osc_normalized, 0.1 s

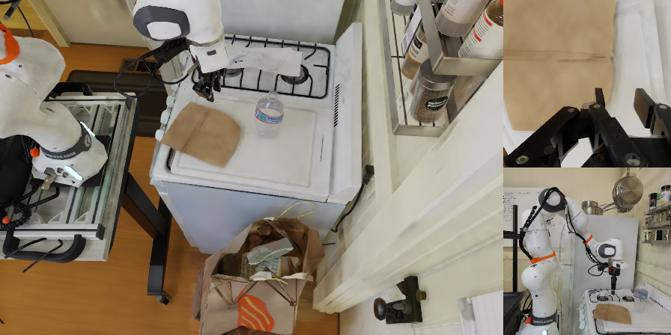R 414 120 145, 1 -1 -100, 43 90 0, 34. Camera 529 -504 909, -1 46 -89, 100 1 0

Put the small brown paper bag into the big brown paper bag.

[0.000, 0.002, -0.001, 0.000, 0.000, 0.000, 0.20]
